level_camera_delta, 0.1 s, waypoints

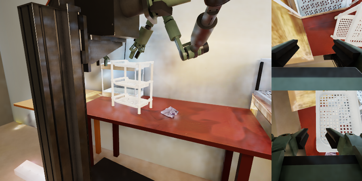R -11 38 1052, -42 86 30, 61 2 79, 44. L -280 126 1319, -1 100 -4, 83 -1 -56, 75. Camera 429, 0 24 97, 100 -1 0

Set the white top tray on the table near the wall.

R489498510501501500501 L500500500500500500500
